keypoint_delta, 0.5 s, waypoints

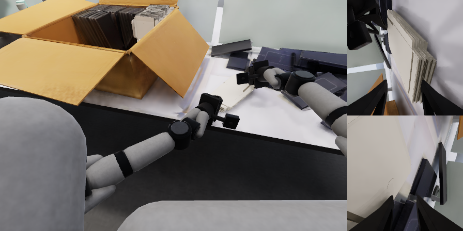R 319 425 655, -24 56 80, -16 -83 53, 28. L 156 431 483, 57 30 76, -18 95 -25, 41. Base. Camera 471, -1 72 70, 100 1 0

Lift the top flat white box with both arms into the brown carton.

R499507501502502499502503500 L500497501501496502499505500 B500500500
